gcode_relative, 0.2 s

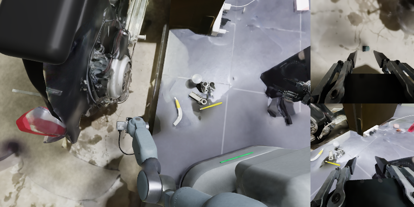R 301 -325 391, 78 22 -59, 28 -96 1, 59. L 364 478 45, 19 26 -95, 94 -34 9, 50. Camera 227 324 1284, 17 -5 -98, -30 -96 0

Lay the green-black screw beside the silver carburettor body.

T1 G91 G1 X0.0 Y0.0 Z0.0 A0.0 B0.0 C0.0 S60.1
T2 G91 G1 X2.6 Y1.5 Z-8.9 A0.1 B0.0 C-0.2 S45.0
